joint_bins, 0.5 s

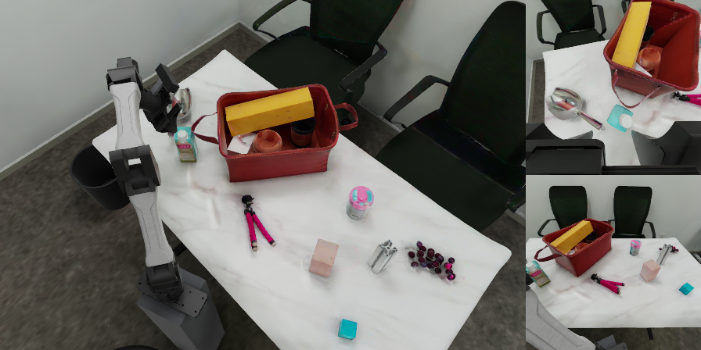R joints 38 131 139 -86 38 69, 407 226 174, 51 -38 -78, -58 -82 2, 74. Camera -206 -383 1181, 48 23 -85, 43 -90 0

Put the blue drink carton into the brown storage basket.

120 138 111 124 134 177 255
